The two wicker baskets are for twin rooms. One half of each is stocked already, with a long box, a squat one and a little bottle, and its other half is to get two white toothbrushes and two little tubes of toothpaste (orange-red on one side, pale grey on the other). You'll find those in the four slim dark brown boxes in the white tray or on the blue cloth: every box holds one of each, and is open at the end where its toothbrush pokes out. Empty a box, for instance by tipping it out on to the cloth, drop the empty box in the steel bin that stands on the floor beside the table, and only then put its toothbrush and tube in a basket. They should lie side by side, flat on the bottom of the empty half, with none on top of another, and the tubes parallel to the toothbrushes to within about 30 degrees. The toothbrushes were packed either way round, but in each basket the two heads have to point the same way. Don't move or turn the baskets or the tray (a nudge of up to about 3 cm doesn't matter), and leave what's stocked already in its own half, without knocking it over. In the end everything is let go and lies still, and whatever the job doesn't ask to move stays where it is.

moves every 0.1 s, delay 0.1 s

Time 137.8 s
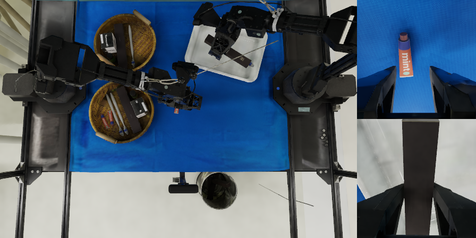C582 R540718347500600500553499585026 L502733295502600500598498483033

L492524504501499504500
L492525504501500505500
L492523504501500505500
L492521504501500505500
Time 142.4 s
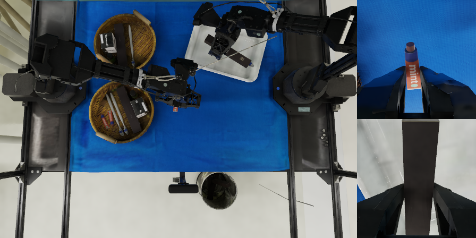C582 R540718347500600500553499585026 L499725296496600501599504484013

L504492501
L503494502
L502497501
hold
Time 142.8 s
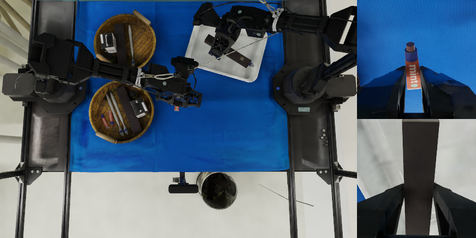C582 R540718347500600500553499585026 L500723296498600501599502484013

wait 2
R496500499500502500490 L498493504500500499490
R493500498500505501490 L495486508500499499490
R486499495501510502490 L489480518500497498490
R482500494502513502490 L482480525500496499490
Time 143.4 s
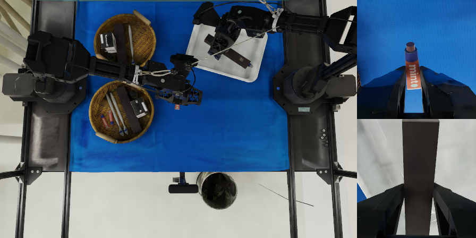C582 R539717346500600501557500582026 L500719298501600501599499485013

R481501493502512502490 L481483525500496499490
R481501493502512501490 L478490528500496500490
R480501494502513501490 L475497531499497500490
R479501494502513502490 L474501535499496500490
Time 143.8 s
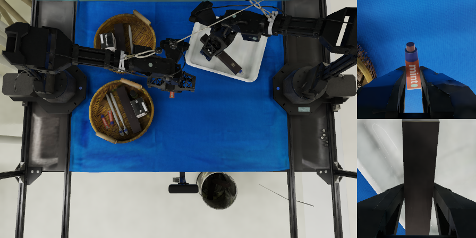C582 R532716344497600504572499569026 L493711308504600501599496490013

R486502496501508501490 L482504524500497500490
R486502496502508501490 L481506522500497500490
R483501496502511501490 L478508525499498500490
R481501494502512501490 L475508532499497500490
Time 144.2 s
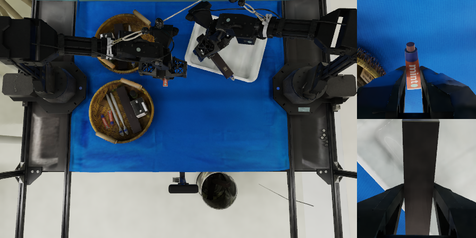C582 R528716342496600506581500559026 L487710318507600501600493494013

R485501495502508501490 L480508527499496501490
R486501496502508500490 L480509525499497501490
R484501496502511500490 L478510526499497500490
R481501494503513501490 L475509532500496500490
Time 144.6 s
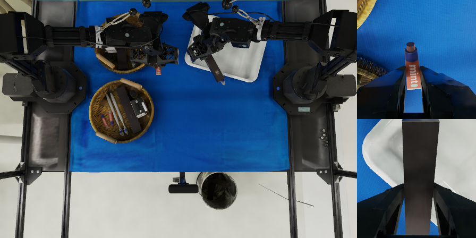C582 R523716340496600508588500547026 L481710328510599501599490498013

R485501495502509501490 L480509525499497500490
R486502495502509500490 L479510524499497501490
R484501496503511500490 L478510525499497501490
R482501494503512500490 L475510532499496500490
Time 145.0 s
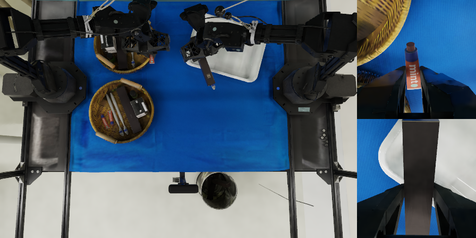C582 R519716339496599511593500536026 L475709337512599502599488502013

R485500495503508500490 L480510524499497501490
R485500496503509500490 L481512524499497501490
R483500496503512500490 L479513525498497500490
R482501494503513500490 L477514530498496500490
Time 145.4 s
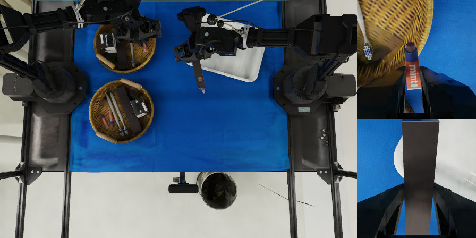C582 R514715337497599514598500522026 L469709348515599503599485505013

R481504492506512500490 L482525527498496500490
R482510492509512500490 L489537521498497501490
R487509493508508500490 L495537510
R492510493510503500490 L499544503497499503490
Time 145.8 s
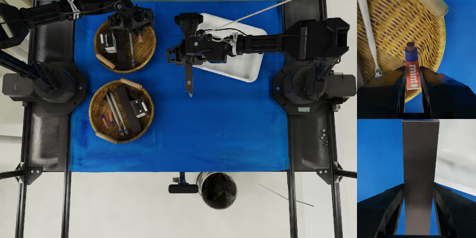C582 R508717334499598521600499505026 L465714358518598504598481509013

R495510493513501500490 L503549498497500503490
R497512492514500499490 L504553496497500504490
R499504486518499498490 L503549495497501504490
R502497484522499498490 L502544494498501504490
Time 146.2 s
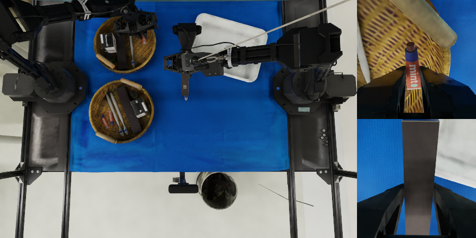C582 R506719330499593537600501501026 L467727361519598504598481511013

R502488481524499498490 L500534491498501503490
R502483480525498498490 L498525491497501504490
R501481480525499497490 L496519491497501504490
R499478480525499499490 L495517491497501504490
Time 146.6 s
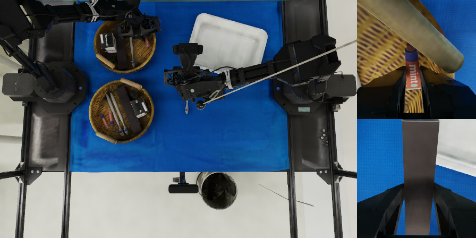C582 R507714323500579562600499502026 L468732361518598504598481511013

R499479481524499499490 L496515492497501503490
R499480481524499499490 L496515492498501503490
R499484487519500499490 L496514492498501503514
R499488491514500500490 L496511493498501503506
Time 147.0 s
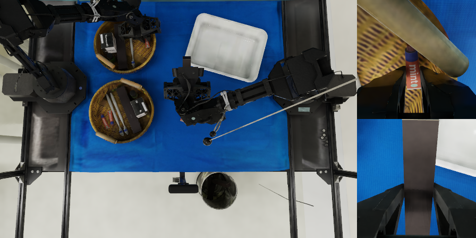C582 R507708316499563578600498502026 L468733360518598503598482511014

R499492506504500500490 L495502495
R499494518497500501490 L495493496
R499494531490501501490 L492478498
R502491541486501501490 L491464498
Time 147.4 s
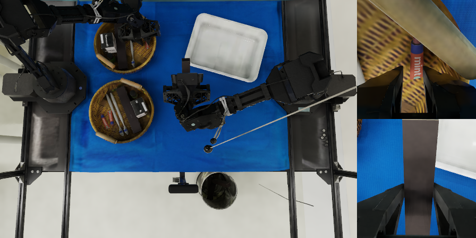C582 R506708317499561579600498503026 L467734358515599501598485510019

R502490537488501501490 L493463501
R503492535491501501490 L491462502
R503495533492500501490 L489458504501499500500
R502495535492500501490 L487453505
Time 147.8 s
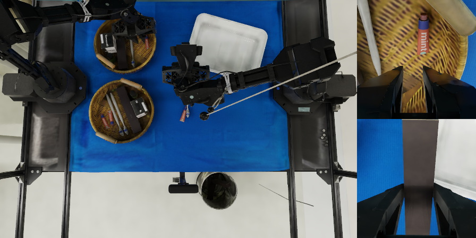C582 R506707329500572570600498503026 L463723356513599500599487509019

R503494526495501501490 L493465506
R503496530496501501490 L490468506502498503507
R502498533496499501490 L484466506501498507507
R503498536496500501490 L483464506501499508505
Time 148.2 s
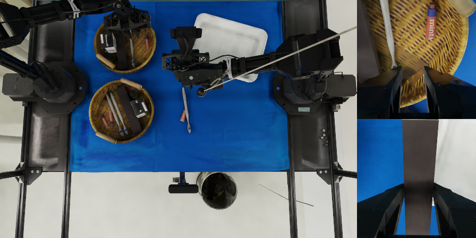C582 R505707339499578563600498504026 L458712356507600499599493509025

R504497542497501501490 L485471506501499506500
R504498542496500501490 L488477506502498505500
R503497538497500501490 L491481506502498504500
R504496527497499501490 L495485506
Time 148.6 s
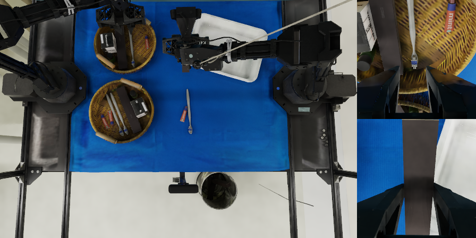C582 R506709353500581558600498503026 L453705356498600499600502508025

R504495517497497502490 L499489505
R507494493499494502490 L501491505
R511492475500493501490 L501492505
R511491466501492501490 L501492505502498498500
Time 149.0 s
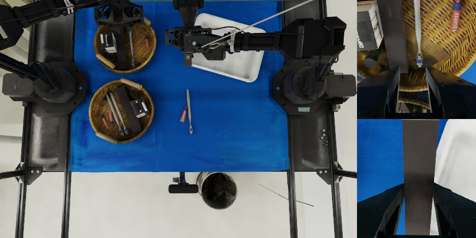C582 R508709355498583556600498506026 L452705356497600499600504508025

R510492460501491501490 L501492505502498498500
R511492460502491501490 L501494505
R512492461502492501490 L500496503
R510494472502494501490 L500498501
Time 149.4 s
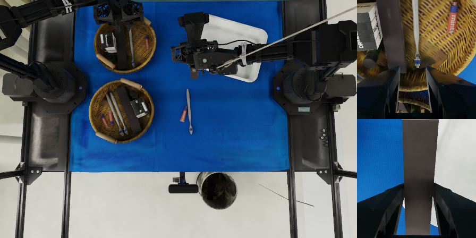C582 R512708340492583555599498517026 L452703357498600500600502510025

R510495472502494500490
R511494469502493500490
R512494462501492500490
R510495471501494500490
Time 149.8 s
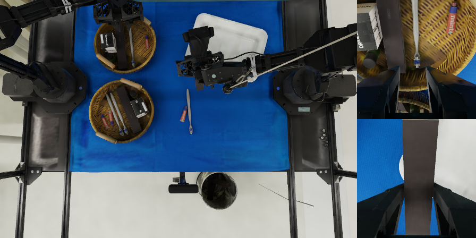C582 R515707329487583555597499525026 L452703357498600500599502510025

R510496472502494500490
R512496469502494501490
R514496462502493500490
R510496471502494500490
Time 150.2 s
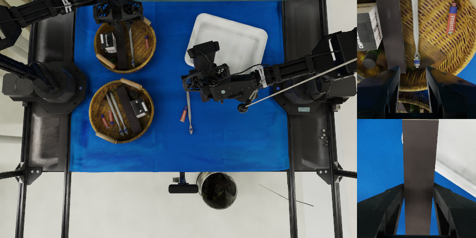C582 R518706319483582554595499531026 L452703357498600500599502510025

R510496472502494500490
R512496471502494500490
R513496464502492500490
R510497471502494500490
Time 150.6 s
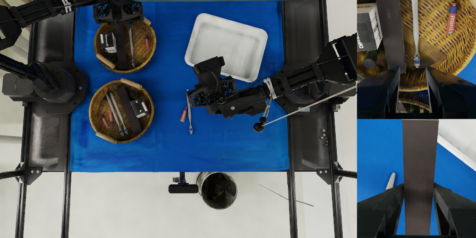C582 R522705306478582553592499539026 L452703357498600500599502510025

R511497472502494500490
R512497470501494500490
R513497463501492500490
R510497472501494500490
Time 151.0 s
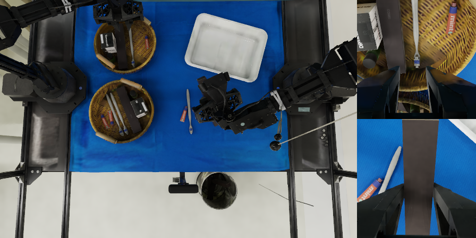C582 R525705296475582552589499545026 L452703357498600500599502510025

R510497473502494500490
R510496470502495501490
R510495461501493501490
R506496469501494501490
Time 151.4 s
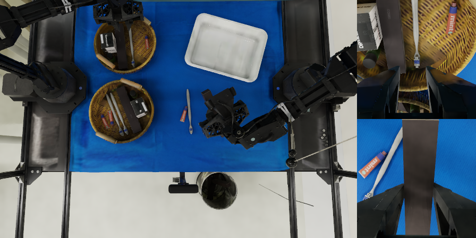C582 R530704285471581550586499551026 L452703357498600500599502510025

R506498470501494501490
R507499467502494501490
R509500460502493500490
R507500469502494500490
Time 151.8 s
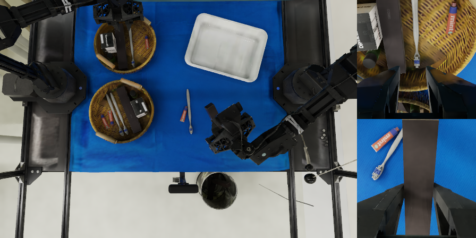C582 R533702274467581548582500558026 L452703357498600500599502510025

R507499470502494500490
R507499468502494500490
R509500461502493500490
R508500469502494501490
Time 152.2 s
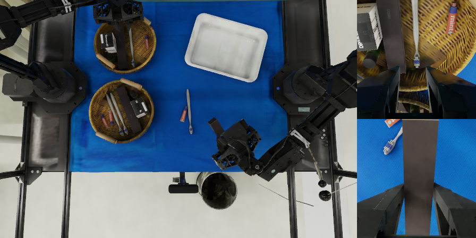C582 R537702263463581546577499564026 L452703357498600500599502510025

R508500470501495501490
R507499467501494501490
R508499460502493501490
R507499469502494501490
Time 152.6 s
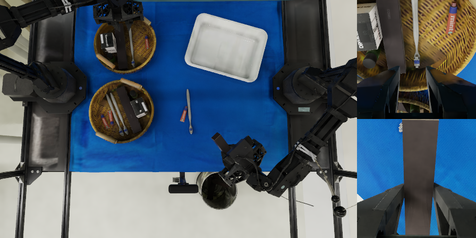C582 R540701251459581543572499569026 L452703357498600500599502510025

R508500470502494501490
R507499467502494501490
R509498461502493501490
R508498469502494501490
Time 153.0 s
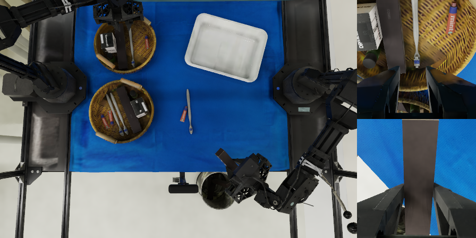C582 R543701240456580540567499574026 L452703357498600500599502510026

R508499469502493501490
R507498466502493501490
R508497461501492501490
R508498470501494501490
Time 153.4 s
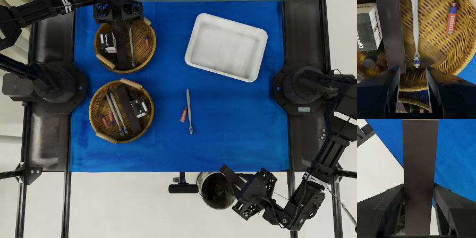C582 R547700228453580537561499579026 L452703357498600500599502510026

R508498470501494501490
R506497469502494501490
R507497469502494501490
R507497473501494502490
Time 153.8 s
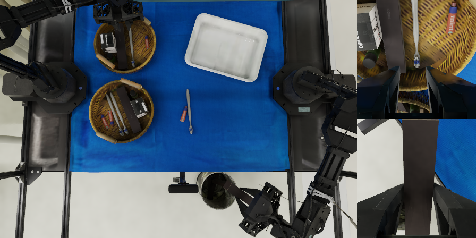C582 R550700217451580534555499583026 L452703357498600500599502510026

R505497481501496502490
R502497485501497502490
R502497486501497501490
R502497487501497501490
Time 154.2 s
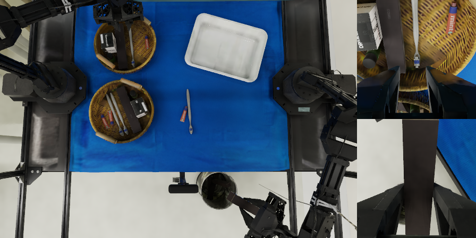C582 R552700210449580532551498586026 L452703357498600500599502510026

R503497489
R502497491500498502490
R502497490
R501497490500497502490
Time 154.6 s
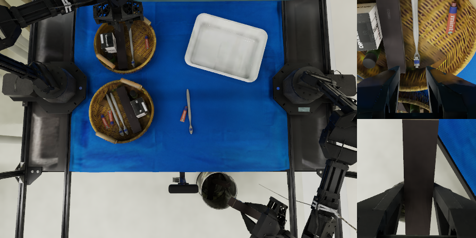C582 R553699207448580531550499587026 L452703357498600500599502510026

R501498493
R501498495
R500498497
R499497499
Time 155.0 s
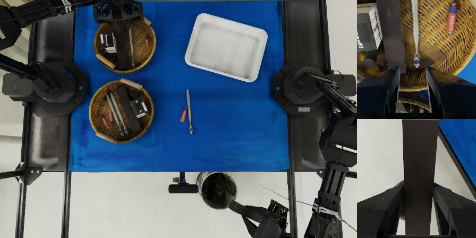C582 R554699205447580530548499588026 L452703357498600500599502510026

R499498499
R499497499
R499497499
R500497499
hold
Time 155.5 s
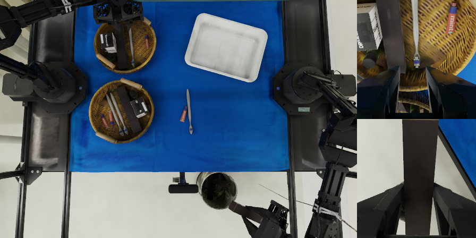C582 R554699205447579530548499588026 L452703357498600500599502510026

hold
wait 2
R500500500502500502490 L506501494
R500502500503500504490 L511503488
R501503499505500508490 L521505479
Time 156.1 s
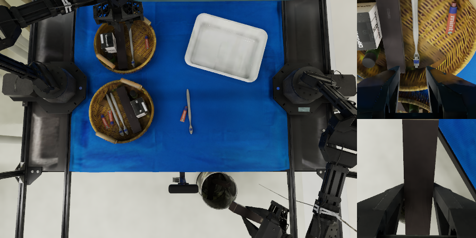C582 R554699205445578531548499588026 L453703357498600500599502511026

R501504499506500511490 L528507472
R502504500507500512490 L530508471
R502504501508501512490 L531508469
R502506502509501512490 L530509470
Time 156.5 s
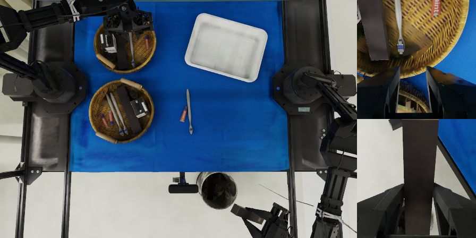C582 R554699204436568535547499588026 L462704348499600501599501511026

R501507502509501513490 L530509469
R500504502506500510490 L522507478
R501505503506500509490 L522507477
R500504504507501511490 L526507475
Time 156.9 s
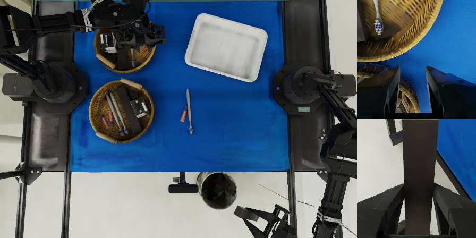C582 R554700203427556540548499588026 L471705339499600501599501511026

R501506503508501512490 L530508470
R502505502507500509490 L523508475
R502505502507500509490 L522508476
R501505503507501510490 L525507474
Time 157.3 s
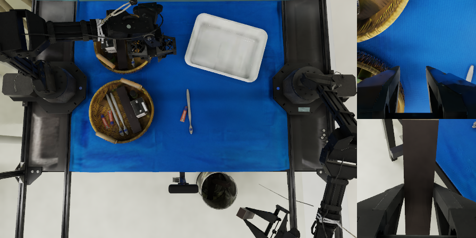C582 R554701203421543543548499588026 L479707331499600501599501511026

R501505504508501512490 L529508470
R501504503506501509490 L521507475
R501503503504500507490 L521507476
R501503502504500505490 L525507474
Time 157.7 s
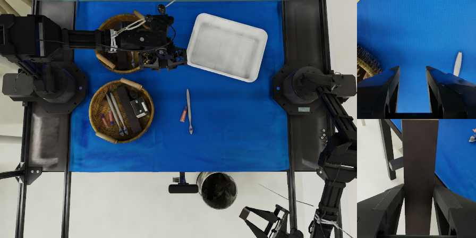C582 R555703203417531546548499588026 L488709322499600501599501511026

R501502503504500505490 L528508469
R501503503503501504490 L521506474
R501502502502501503490 L521509475500502501500
R501502502 L523512475
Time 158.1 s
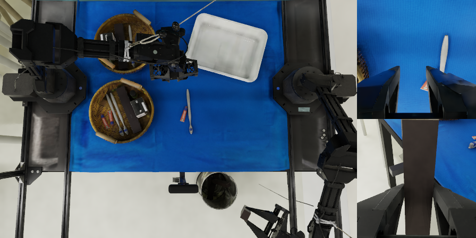C582 R555703203415526547548499588026 L497711314499600501599501510026

R500501502 L526516472
R500499502500500501514 L523523472
R500499502500500501514 L520530475
R500500502500500501512 L518534480
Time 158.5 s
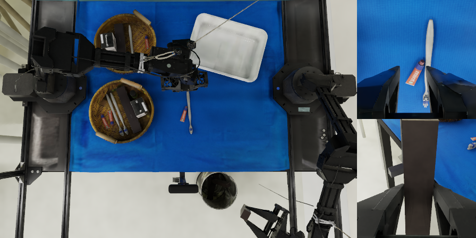C582 R555703203415524547548498587032 L505717306498600501599502510026

L515536483
L512538485
L508526490
R502497501499500499500 L504516493
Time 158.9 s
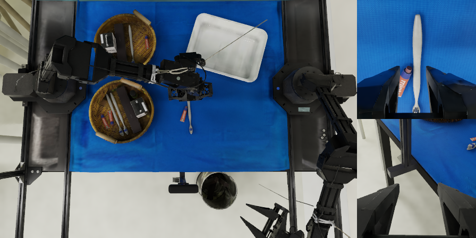C582 R555704204415524548549498587039 L510730301498600501599502510026

R502495502 L503508495
R507486510496500494531 L502504496
R511477518493500490531 L502502496
R514470522490500488518 L501501496
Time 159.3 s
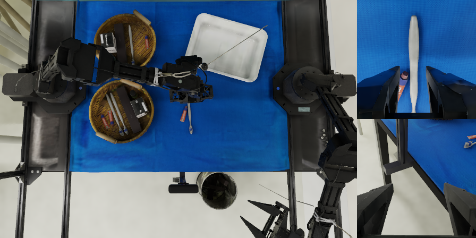C582 R556703206416527548548496587059 L510733301498600501599502510026

R513473521490500488500 L501501497
R513478519492500489500 L500500496
R510483516494500491500 L500500496
R507487511496500494500 L500500497
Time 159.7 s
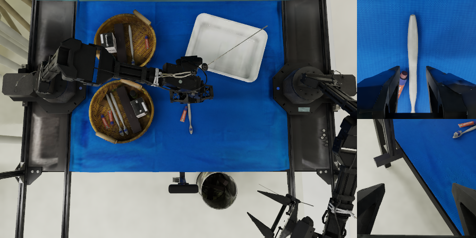C582 R560695213421543544548498588069 L511733300498600501599502510026

R505489509497500495500
R505491508497500495500
R505491507497500495500
R504491506497500496500
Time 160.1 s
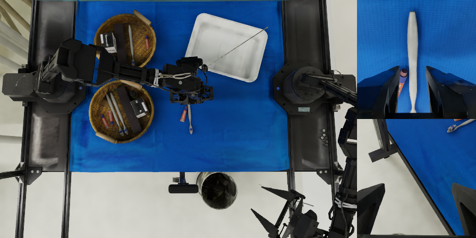C582 R562692216424549543548499588069 L511733300498600501600502510026

R503492506498500496500
R503492506498500496500
R502494506498500497500
R501495504
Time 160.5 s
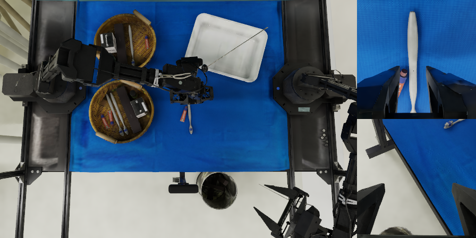C582 R563690218426552542548499588069 L511733300498600501600502510026

R501496503
R500497503
R500497502
R500498501
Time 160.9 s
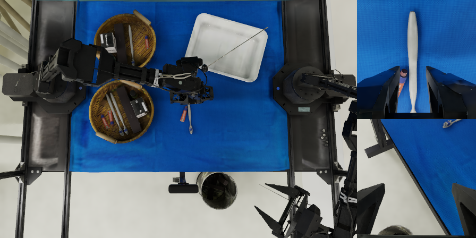C582 R564690219426553541548499588069 L511733300498600501600502510026

R500498501
R500498501
R499498501
hold
hold
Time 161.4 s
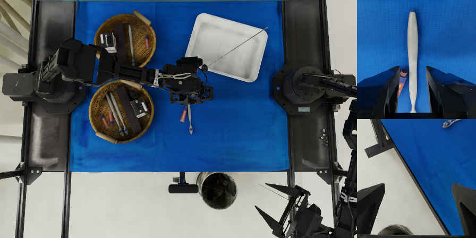C582 R564689219426554541548499588069 L511733300498600501600502510026

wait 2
L500504501
L500508500
L500516500500501500500
L498522500
L496521500
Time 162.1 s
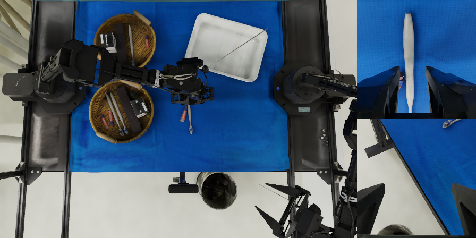C582 R564689219426554541548499588069 L512735300499600501600500510026

L495517500
L495511500
L495509501
L494509500
